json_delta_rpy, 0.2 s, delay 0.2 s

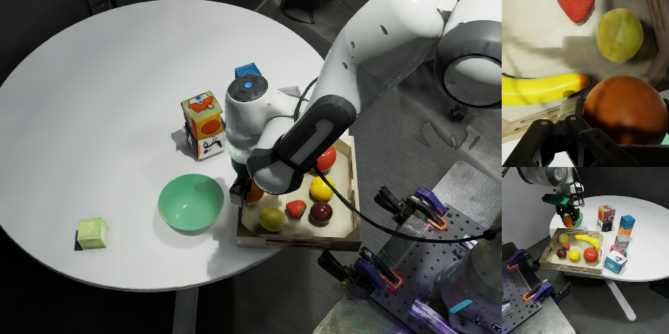R 496 132 111, 0 -1 -100, -30 95 -1, 71. Camera 85 590 1110, 37 -42 -83, -75 -66 0

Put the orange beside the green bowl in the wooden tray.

{"arm": {"position": {"x": -1.1, "y": -23.8, "z": -7.9}, "rotation": {"roll": 0.3, "pitch": 0.1, "yaw": -0.7}, "grip": 0.35}}
